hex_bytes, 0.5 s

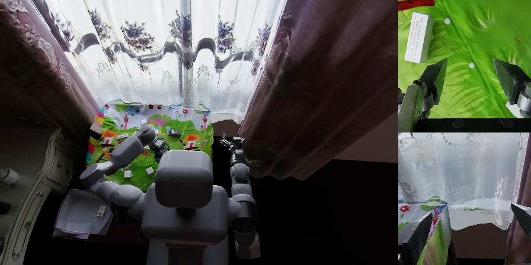R 228 1233 707, -6 25 97, 100 -2 7, 88. L -180 1399 578, 30 94 -18, -51 0 -86, 54. Camera 1621, 2 87 50, 100 -2 0

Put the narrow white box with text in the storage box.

8008008008008008000008E45C08947608049C2645
